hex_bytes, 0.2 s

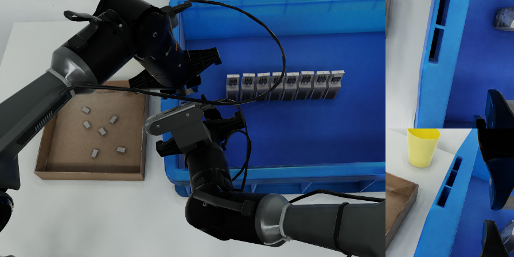R -31 545 317, -12 35 93, 94 -27 22, 30. L -42 527 345, 21 95 21, 95 -25 19, 15. Camera 715, -6 89 45, 100 6 0

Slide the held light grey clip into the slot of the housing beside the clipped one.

826803833800800800B59800800800800800800E25
